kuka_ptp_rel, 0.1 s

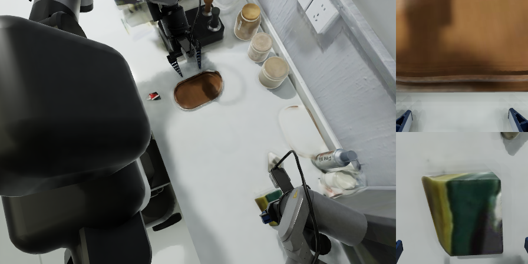R joints -59 -74 50 -102 102 -87 44, 390 -307 104, 5 -4 -100, 100 -2 5, 101. L joints -20 72 -33 -85 -62 -63 4, 318 286 13, 6 -64 -77, -100 -9 0, 77. Camera 174 -158 825, 9 23 -97, 93 -37 0

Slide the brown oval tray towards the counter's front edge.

R: PTP_REL {A1 -0.70, A2 0.78, A3 0.59, A4 0.47, A5 0.44, A6 -0.91, A7 -0.32}
L: GRIP(76.1)
